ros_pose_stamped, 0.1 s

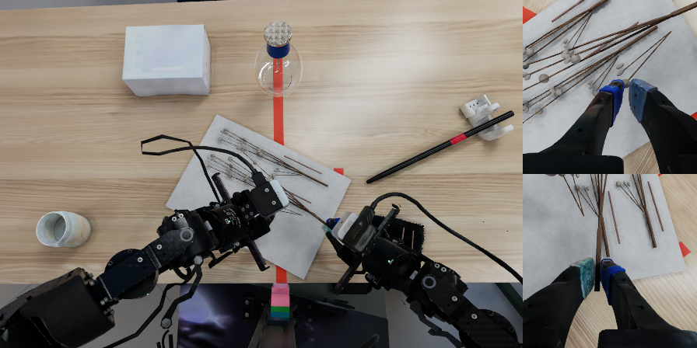R 185 -84 66, 48 60 -64, 78 -63 0, 3. L 212 17 74, 27 -51 -81, -88 -47 0, 6. Camera 146 -4 701, 20 5 -98, -1 -100 -6
right_pose: {position: {x: 0.1849, y: -0.0839, z: 0.0656}, orientation: {x: -0.816, y: -0.389, z: -0.385, w: 0.186}}
right_gripper: {position: 0.0034}
left_pose: {position: {x: 0.2115, y: 0.0169, z: 0.0742}, orientation: {x: 0.817, y: -0.490, z: 0.260, w: 0.158}}
left_gripper: {position: 0.0063}

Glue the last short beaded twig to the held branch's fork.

right_pose: {position: {x: 0.1848, y: -0.0840, z: 0.0655}, orientation: {x: -0.816, y: -0.389, z: -0.384, w: 0.186}}
right_gripper: {position: 0.0000}
left_pose: {position: {x: 0.2122, y: 0.0108, z: 0.0700}, orientation: {x: 0.823, y: -0.477, z: 0.264, w: 0.158}}
left_gripper: {position: 0.0000}
